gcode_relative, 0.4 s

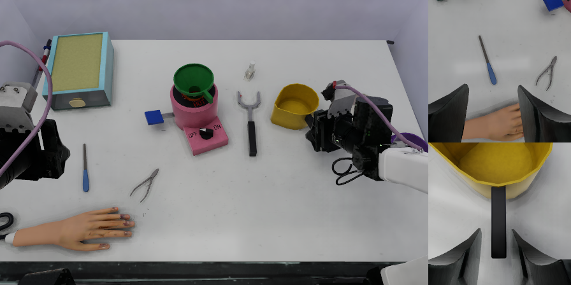R 387 -249 54, 76 30 -58, 34 -94 -5, 30. L 248 319 219, 81 -6 -58, -8 -100 -1, 54. Camera -35 16 727, 51 -1 -86, -1 -100 1

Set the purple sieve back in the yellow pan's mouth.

T1 G91 G1 X-25.4 Y-43.2 Z18.5 A-1.0 B2.4 C-2.6 S30.8
T2 G91 G1 X0.0 Y0.0 Z0.0 A0.0 B0.0 C0.0 S54.7
